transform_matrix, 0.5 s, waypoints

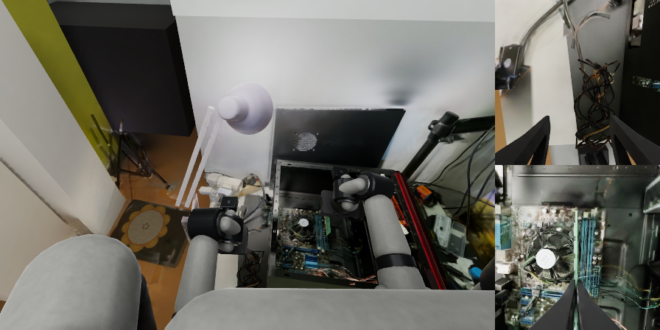R 489 -182 161, 35 9 -93, -8 -99 -12, 2. L 379 105 156, 29 -14 -95, -8 -99 12, 50. Base. Camera 66 60 803, 69 1 -72, 1 -100 0
right matrix: 0.932 -0.080 0.353 0.489 -0.117 -0.989 0.085 -0.182 0.342 -0.121 -0.932 0.161; gripper: 0.002
left matrix: 0.954 -0.082 0.288 0.379 -0.043 -0.989 -0.140 0.105 0.296 0.121 -0.947 0.156; gripper: 0.050
base: 0.000 0.000 0.000

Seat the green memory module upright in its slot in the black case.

right matrix: 0.973 -0.121 0.196 0.489 -0.117 -0.993 -0.029 -0.185 0.198 0.006 -0.980 0.092; gripper: 0.000
left matrix: 0.967 -0.036 0.254 0.286 -0.028 -0.999 -0.034 0.160 0.255 0.026 -0.967 0.099
